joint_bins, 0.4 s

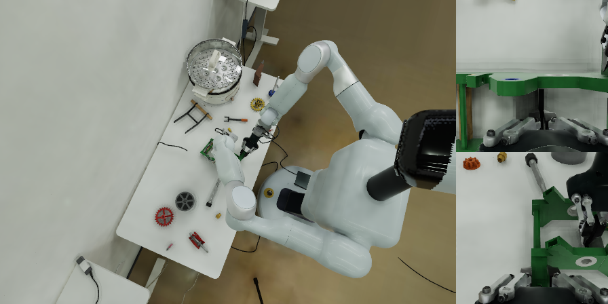R joints 33 53 -123 96 73 15 -5, 425 -73 44, 20 67 -71, 96 -28 2, 20. L joints -25 -90 101 -61 -46 32 43, 518 -30 21, 2 0 -100, -96 27 -2, 6. Camera 390 213 1336, 9 -21 -97, -93 -37 0

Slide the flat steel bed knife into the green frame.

128 128 128 128 128 128 128 0 131 127 125 135 133 127 133 0
